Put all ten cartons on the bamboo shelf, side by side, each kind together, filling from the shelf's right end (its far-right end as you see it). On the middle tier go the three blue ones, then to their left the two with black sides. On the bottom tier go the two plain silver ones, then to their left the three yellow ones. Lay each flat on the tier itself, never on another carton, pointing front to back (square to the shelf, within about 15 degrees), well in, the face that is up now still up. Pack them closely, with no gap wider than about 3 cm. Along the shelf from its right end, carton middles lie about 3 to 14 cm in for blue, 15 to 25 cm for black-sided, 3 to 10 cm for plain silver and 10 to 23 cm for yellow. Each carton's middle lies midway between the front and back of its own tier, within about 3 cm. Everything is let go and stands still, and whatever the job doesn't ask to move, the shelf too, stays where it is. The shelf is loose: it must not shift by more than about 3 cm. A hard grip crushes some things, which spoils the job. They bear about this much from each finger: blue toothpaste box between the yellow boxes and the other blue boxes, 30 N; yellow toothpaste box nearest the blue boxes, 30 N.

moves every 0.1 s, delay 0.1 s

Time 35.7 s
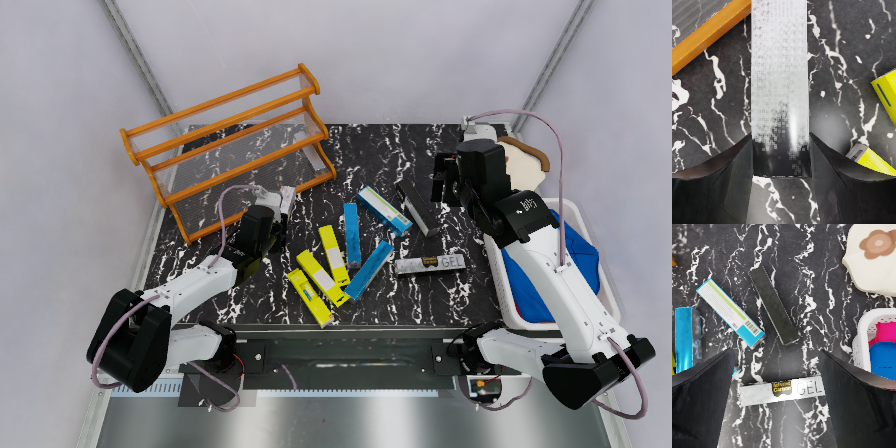C559 R558659370500554584600502499068 L457714374511559580599501486041

L536478517508451499490
L534479515509455501490
L532479513510459503490
L526480514510465504490
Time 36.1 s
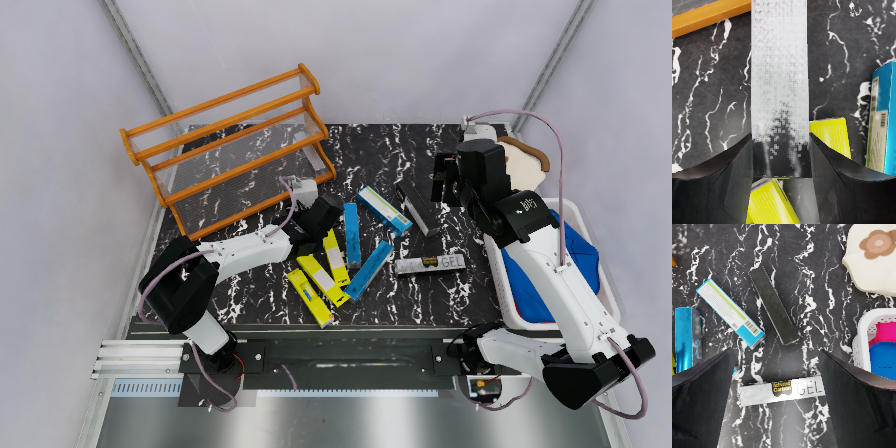C559 R558659370500554584600502499068 L477712379484559579598500521041

L519481514510471505490
L505484516509478505490
L494484518509484506490
L487490510507490506490
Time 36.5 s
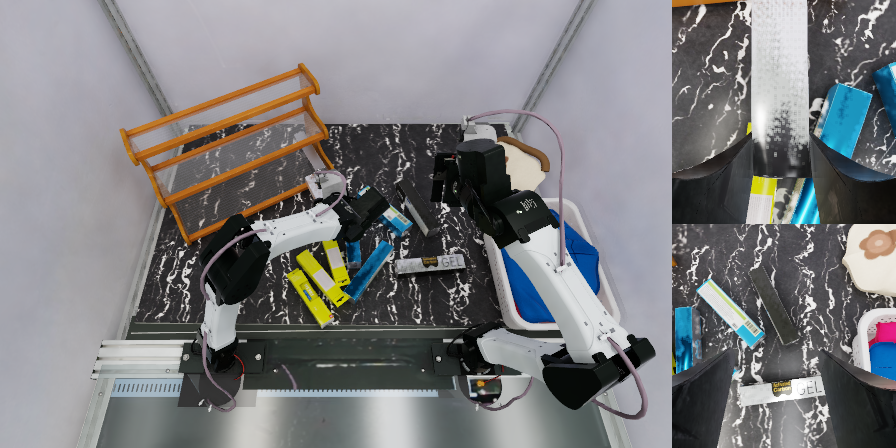C559 R558659370500554584600502499068 L491712384468559574591498541041

L487495504504494505490
L487494502504496505490
L488492503505496505490
L488492503505496505490
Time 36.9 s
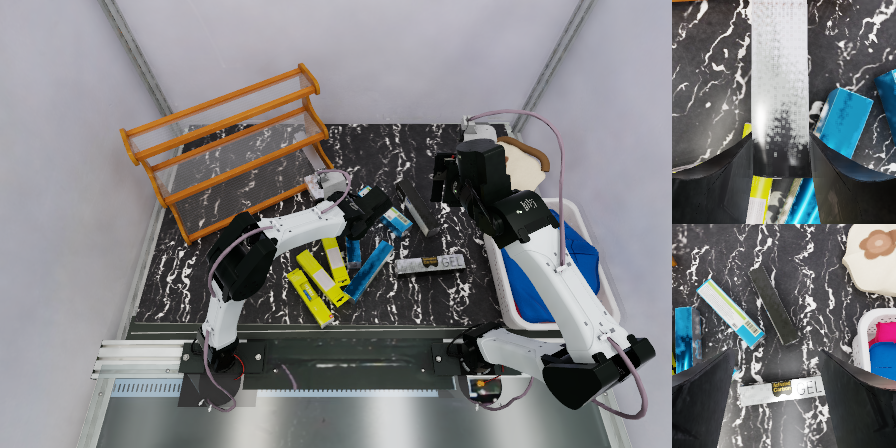C559 R558659370500554584600502499068 L491713384465559573590498544041

L488492503505496505490
L488492503505497506490
L488492503505497506490
L488492503504497506490
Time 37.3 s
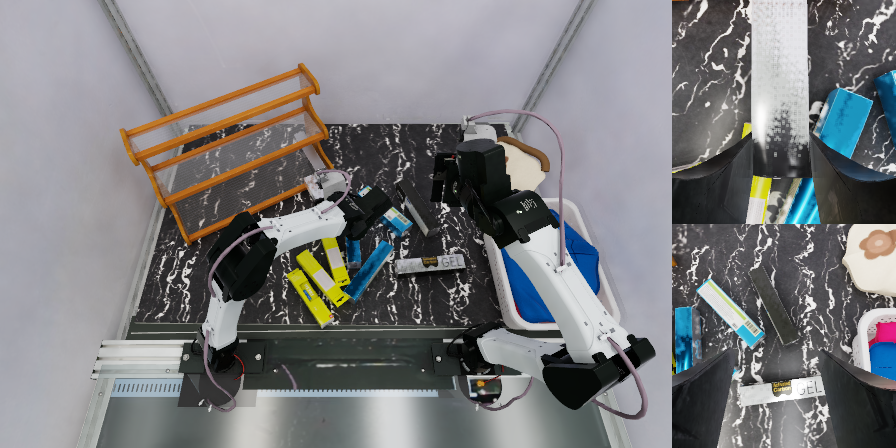C559 R558659370500554584600502499068 L491713384465559573589498545041

L488492503505497506490
L488492503505497506490
L488491503505497506490
L488491503505497506490
L488491503505497506490
L488491503505497506490
L484492516505498507490
L482493529505499508490
L474495548505499507490
L468497561506499506490
L469491572508499503490
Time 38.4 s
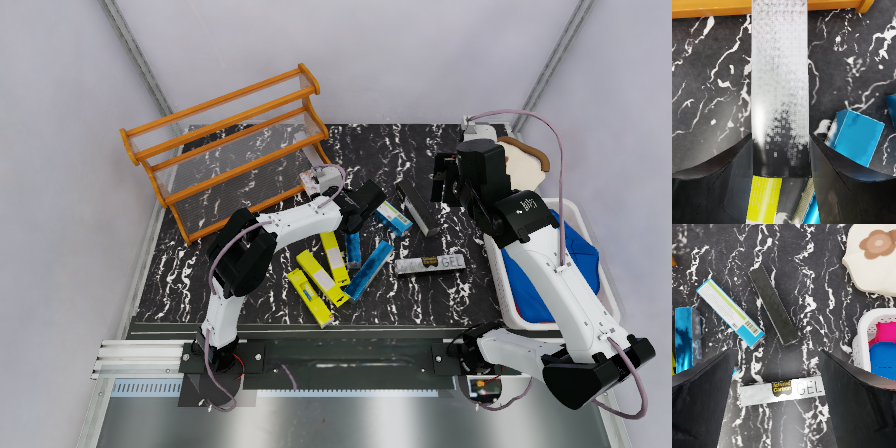C559 R558659370500554584600502499068 L485714391462558572589501546041

L473485576509500500490
L477486575508501499490
L479487573508502498490
L482492565506502498490
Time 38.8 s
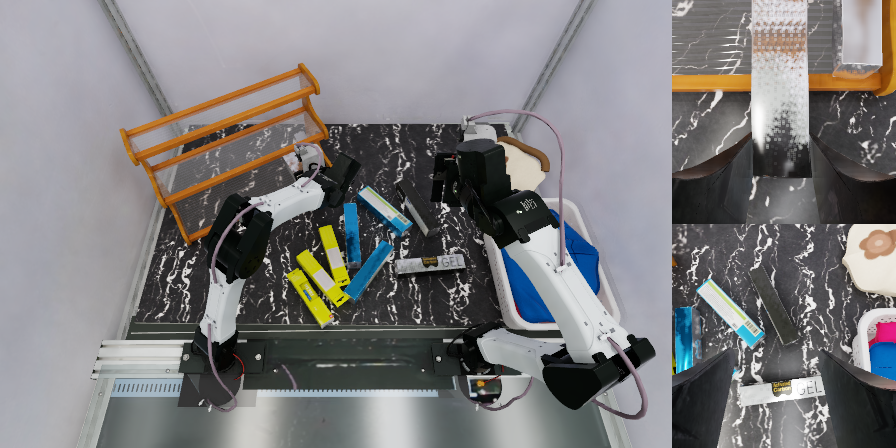C559 R558659370500554584600502499068 L473715411457555572587502550041

L485496558505502498490
L494500547504502498490
L502501538504503497490
L507500528504503497490
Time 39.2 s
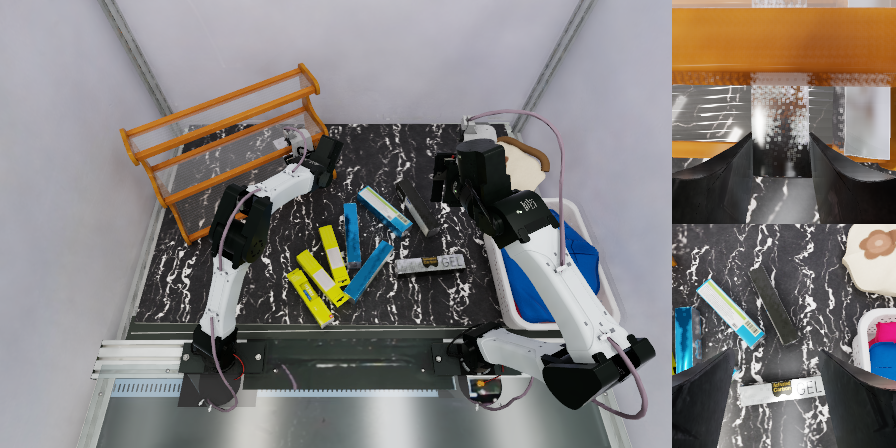C559 R558659370500554584600502499068 L466719426456555571586502551041

L509499522505502497490
L507500514503502497490
L505502509501502498490
L509502505501503497490
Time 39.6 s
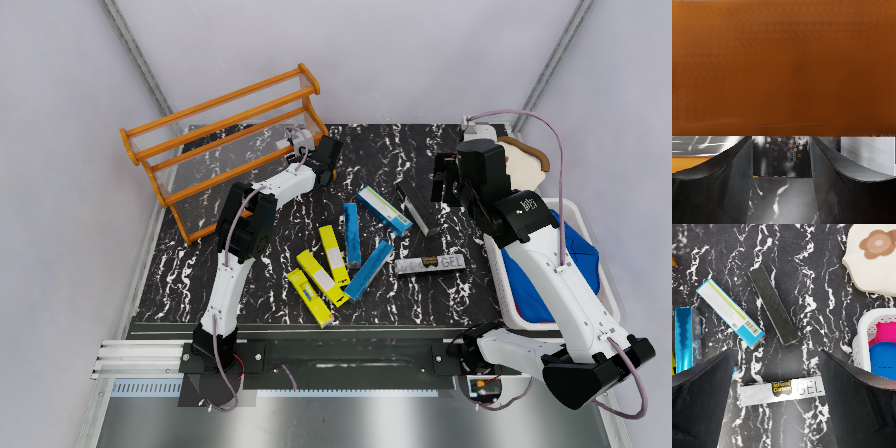C559 R558659370500554584600502499068 L467724428458557570587503550041

L512502502500504496490
L512502502501504496490
L512502503501504496490
L512502503501504496490
L510502502500503497490
L510502502500503497490
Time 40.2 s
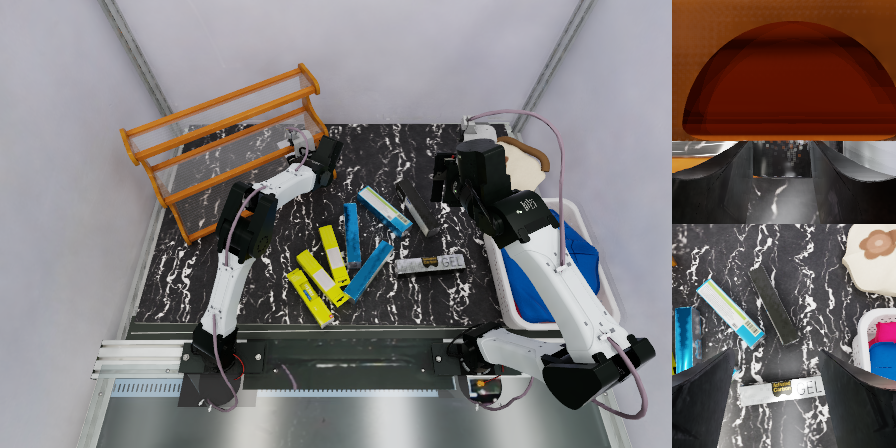C559 R558659370500554584600502499068 L467724429458557570587503549041

L510502502500503497490
L510502502500503497490
L510502502500504497490
L510502502500503497490
L510502502500503497490
L510502502500503497490
L510502502500503497490
L510501502500504497490
L501498501501499500490
L492495499501494503490
L496495501502494503490
L499495504502495503490
L501497505503496502490
L502498504503498501490
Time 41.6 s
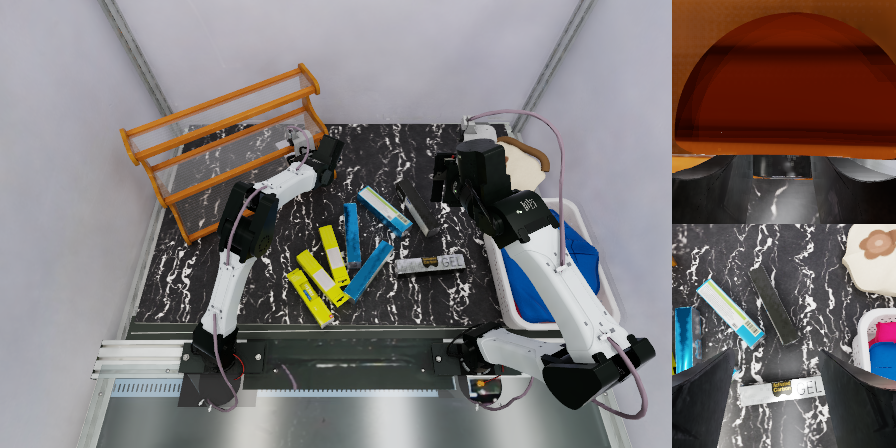C559 R558659370500554584600502499068 L467724429456557569586504552041

L502497504504498500490
L502497504504498500490
L502497504504498500490
L502497503503498500490
L502497504503498501490
L501497504503498501490
L501497504503499501490
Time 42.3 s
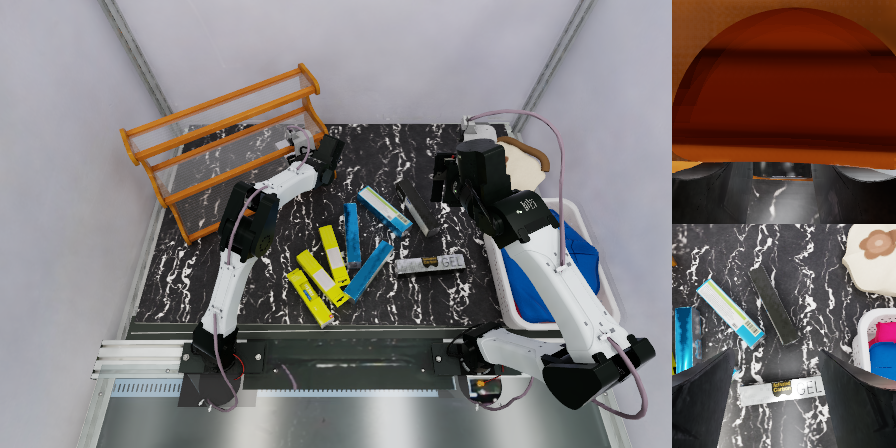C559 R558659370500554584600502499068 L467724429455557569585503552041

L501497504503499501490
L502497503503499501490
L502497503503499501490
L502497503503499501490
L501497504503499501490
L501497504503499501490
L507487504505501498490
L514476504507504496490
L517475505508506495490
L519474506508507494490
L515482502504507495490
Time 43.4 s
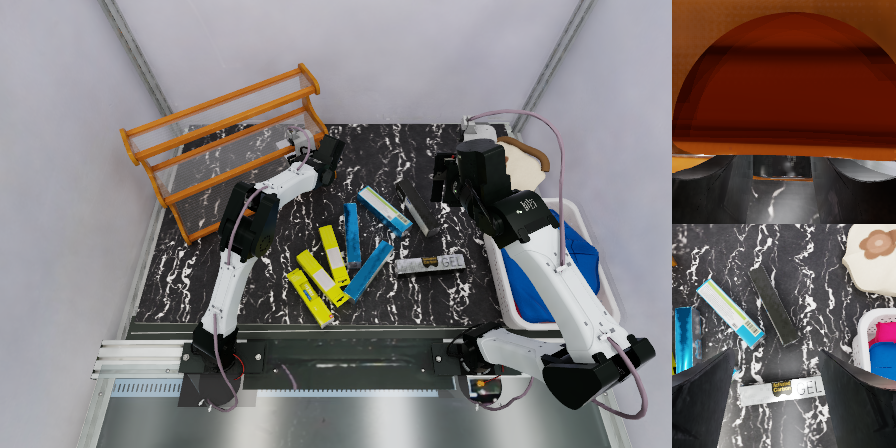C559 R558659370500554584600502499068 L467724429456557570586503552041

L511490498500506496490
L510490498500505496490
L510490498500505496490
L510490498500505496490
